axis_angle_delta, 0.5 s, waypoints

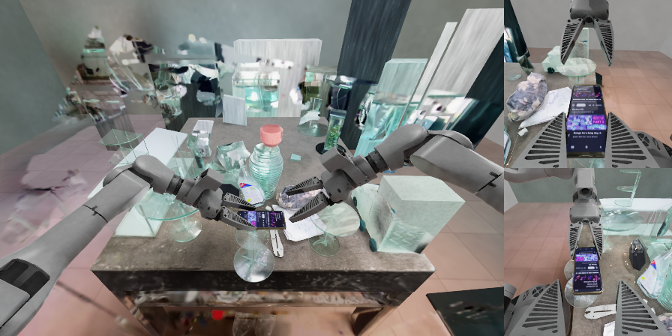R 490 -93 271, 4 76 -64, 100 -5 0, 98. L 488 30 217, -1 -84 -54, -100 0 2, 71. Base. Camera 56 24 725, 81 0 -59, 0 -100 -1

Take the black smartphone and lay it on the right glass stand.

right rotation: 0.56 0.63 0.54 0.1; gripper: 10.0
left position: 0.9 -1.2 0.3; rotation: -0.03 -0.15 -0.99 3.1; gripper: 2.9
base: 0.0 0.0 0.0
